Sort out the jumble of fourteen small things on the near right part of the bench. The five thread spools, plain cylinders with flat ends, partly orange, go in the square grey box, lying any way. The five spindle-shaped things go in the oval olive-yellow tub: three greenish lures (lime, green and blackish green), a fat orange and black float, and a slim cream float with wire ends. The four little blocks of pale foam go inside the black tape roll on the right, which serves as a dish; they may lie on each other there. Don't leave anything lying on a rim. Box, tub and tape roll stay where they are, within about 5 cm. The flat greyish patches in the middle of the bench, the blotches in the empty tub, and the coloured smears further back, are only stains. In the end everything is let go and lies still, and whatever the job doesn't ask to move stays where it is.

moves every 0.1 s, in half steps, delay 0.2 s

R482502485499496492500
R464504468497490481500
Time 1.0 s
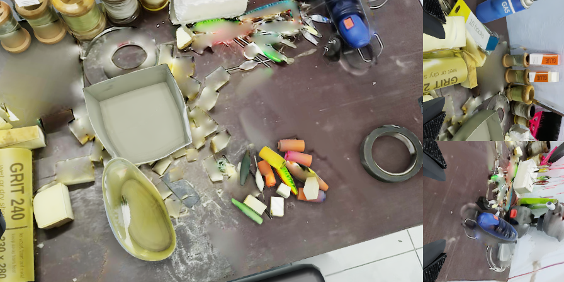C572 R591664330452560564580501560082e612637210 L404661282500557582600500500082e444653171

R457504465494482473500
R462502470495480469500
R466502471495478469500
R466504471492476471500
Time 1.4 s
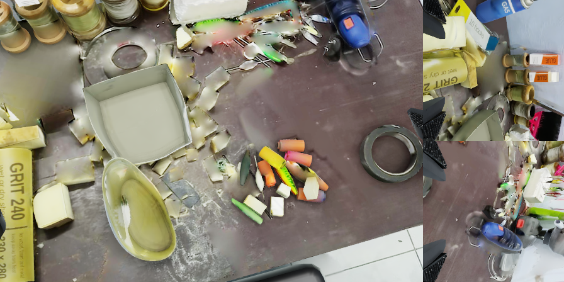C572 R585664325457570558574490567082e616633210 L404661282500557582600500500082e444653171

R468504471490476470500
R466504471490476470500
R466504471490474470500
R466504471490472472500
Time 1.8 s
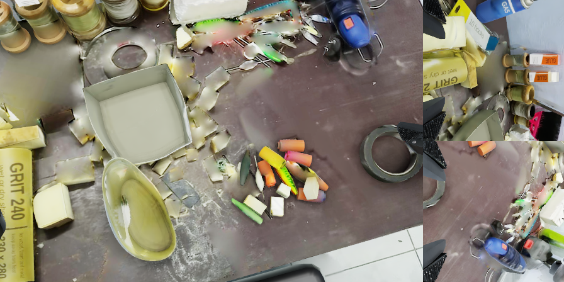C572 R579665320465581547559480578082e625623216 L404661282500557582600500500082e444653171

R468504471488472474500
R468506469488472474500
R468504471488472474500
R468504471487472476500
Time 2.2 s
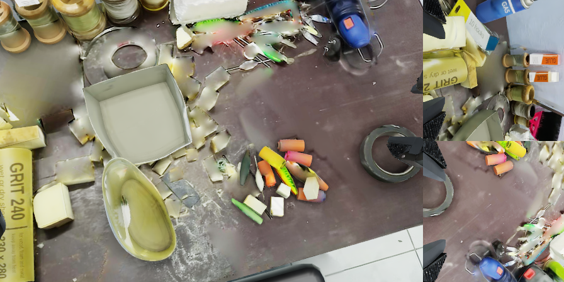C572 R572666313475591532535477591082e632610231 L404661282500557582600500500082e444653171

R470502473487472478500
R470502473485470478500
R471500476485470478500
R477498480487472480500
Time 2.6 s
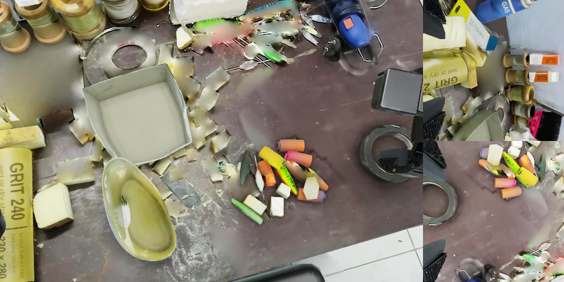C572 R566667308484597520515483597082e633600245 L404661282500557582600500500082e444653171

R477500478485470480500e470510564
R472504470481468479500e464530563
R474504472482474483500e468526552
R476504474486478486500e471520546
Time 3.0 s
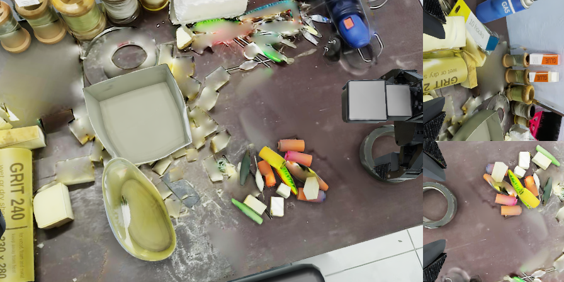C572 R563666305491599511499489599082e630595257 L404661282500557582600500500082e444653171

R477504478491484491500
R482504483495490495500
R488502488496494497500
R489502490496496497500
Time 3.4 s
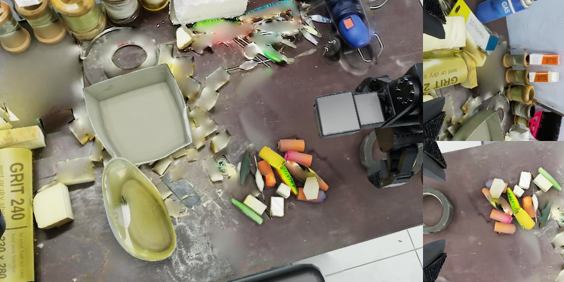C572 R558667301498600503487496599082e626598264 L404661282500557582600500500082e444653171

R491502493496496497500
R491502493
R491500493496496497500
R491500493
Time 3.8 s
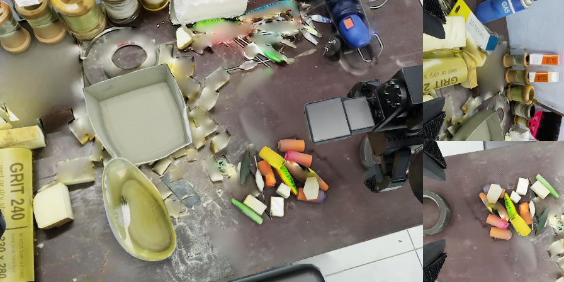C572 R557667299499600501484499599082e624599267 L404661282500557582600500500082e444653171

R496500497
R500500500e499490504
Re501490504
hold
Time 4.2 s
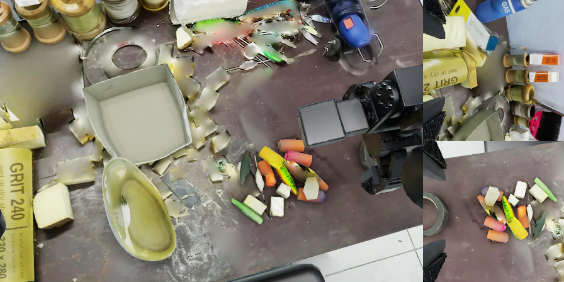C572 R556667298500600499483501598082e623599268 L404661282500557582600500500082e444653171

hold
hold
R488502498496488497500
R476504498491474495500
R474504498489468494491
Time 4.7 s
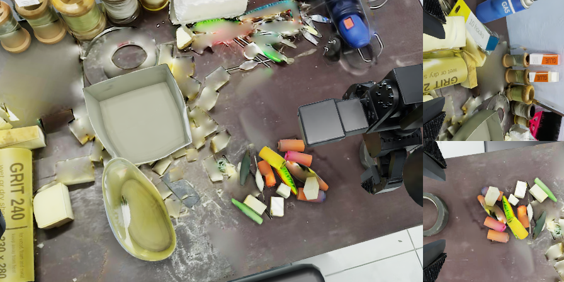C572 R555667298501600499480501598082e622599269 L404661282500557582600500500082e444653171

R482502501489468494491
R484504502487466494483e487484522
R484504502485466494487e484482526
R485502506486466496483
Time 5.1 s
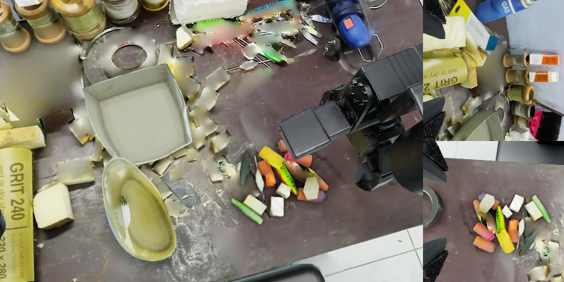C572 R550668296506599489457512589074e619599273 L404661282500557582600500500082e444653171

R485502504486466496488
R485504504484468498483
R484506502484468498488
R487506504484468498483e478486525
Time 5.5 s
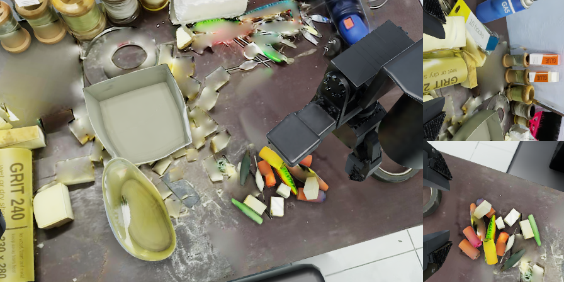C572 R547668296512597481436522574056e615597277 L404661282500557582600500500082e444653171

R486506502484468500488e476482529
R489508508484468500484
R487510504482468499489
R490512502482470501491
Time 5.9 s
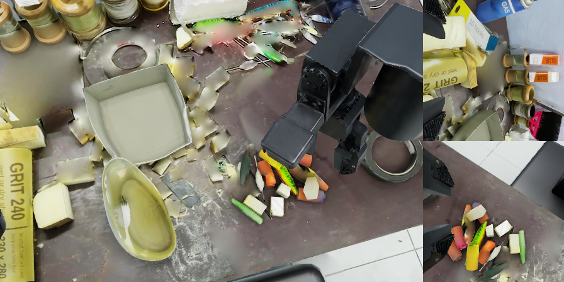C572 R544670296518595473421530553039e611596282 L404661282500557582600500500082e444653171

R490512502481470503495e470490526
R492514503482470501500e468486528
R493514507484474502500
R497510504488482500500
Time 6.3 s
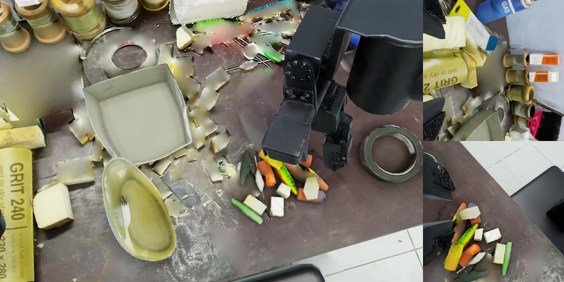C572 R542672296523591465411534530031e605596286 L404661282500557582600500500082e444653171

R499510504494490501500
R496510499494492501500e482480515
R494512497494492501500e479474517
R497510504496490499500
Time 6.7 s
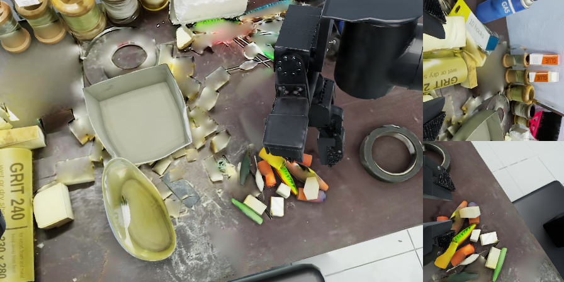C572 R540674296526588461408535518030e601595290 L404661282500557582600500500082e444653171

R500508502496494499500
R500504502
Re493488505
Re493488505
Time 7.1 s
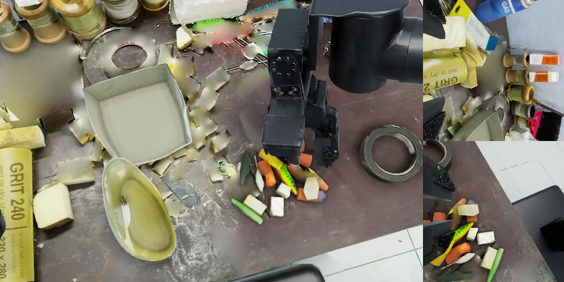C572 R540675296527588460407535514030e598593291 L404661282500557582600500500082e444653171

hold
hold
hold
hold
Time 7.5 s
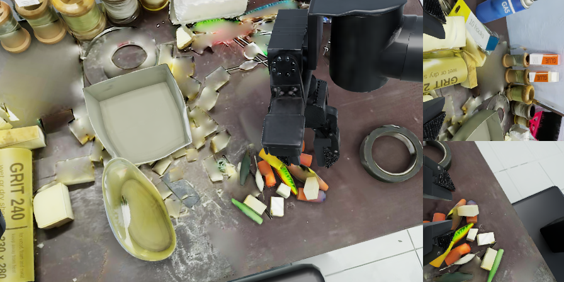C572 R540675296527587460407535514030e598592291 L404661282500557582600500500082e444653171

R502514484
R507530467
R514540460
R515540466
R512534475e500494500
R511528481e497490504
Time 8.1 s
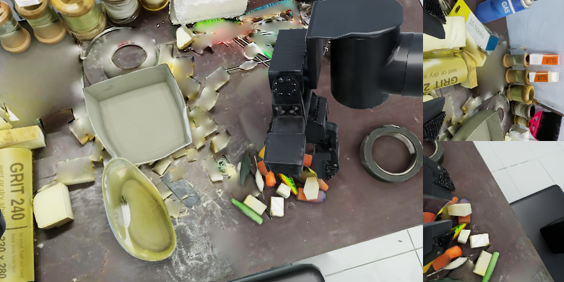C572 R542682291527588460407535514030e599593291 L404661282500557582600500500082e444653171

R509520491
R507516491
R503510494500498500477
R503504496500500500477
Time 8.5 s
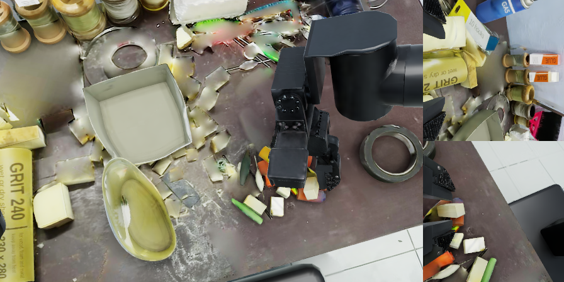C572 R543687288527588460407535514030e600593291 L404661282500557582600500500082e444653171

R500500498500500500483
R500500498500500500491
R500500498500500500491
R500500498500500500491
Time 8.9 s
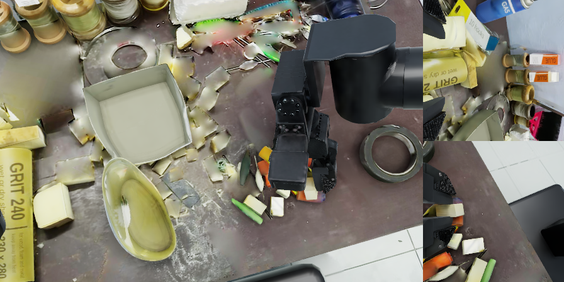C572 R543687287527587460407535513017e600592290 L404661282500557582600500500082e444653171

R502484498
R502466500
R500434502
R497414504
R495442505e506466499
R495480505e498480502
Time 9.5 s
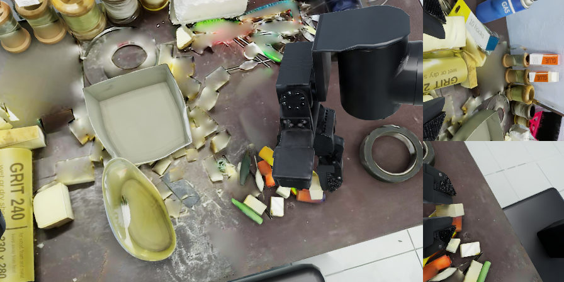C572 R544676287528587459407536513017e602589290 L404661282500557582600500500082e444653171

hold
hold
hold
hold
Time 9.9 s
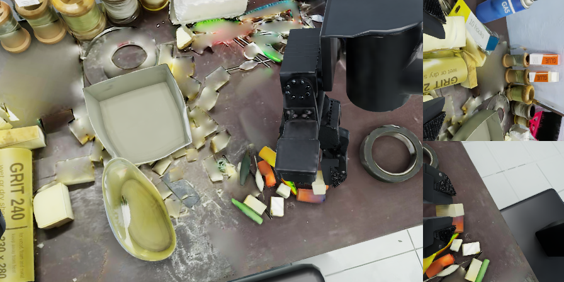C572 R544673288527588460407535514017e605586288 L404661282500557582600500500082e444653171

R521500509504506499490
R543502521510512499490
R551504524516522500490
R546502519520526499490
R544502517522528499490
R542502516522528501490
